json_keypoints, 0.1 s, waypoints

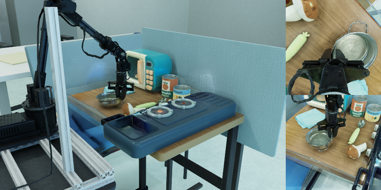R 304 20 39, -3 1 -100, -69 72 2, 8. Camera -218 -833 415, 55 76 -35, 81 -59 0
{"arm": {"points": [306.9, 19.4, 158.5, 313.5, 9.9, 38.2, 293.9, 30.3, 38.9]}}

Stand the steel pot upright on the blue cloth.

{"arm": {"points": [329.3, 45.6, 190.5, 337.2, 39.4, 70.5, 323.3, 53.9, 70.6]}}
